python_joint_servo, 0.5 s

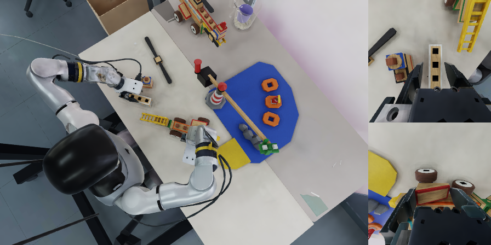R joints -100 -45 101 10 -42 -66 30, 258 -93 63, -1 0 -100, -58 82 1, 63. L joints -60 108 -86 -32 -63 17 -24, 198 192 64, 28 -42 -86, -83 -56 1, 43. Camera 177 -135 900, 11 15 -98, 78 -63 0
right.servo_j([-1.753, -0.794, 1.770, 0.168, -0.726, -1.146, 0.521])
right.gripper.move(0.063)
left.servo_j([-1.052, 1.892, -1.509, -0.556, -1.093, 0.305, -0.418])
left.gripper.move(0.043)

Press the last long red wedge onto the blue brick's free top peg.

right.servo_j([-1.703, -0.766, 1.776, 0.188, -0.759, -1.131, 0.508])
right.gripper.move(0.030)
left.gripper.move(0.044)
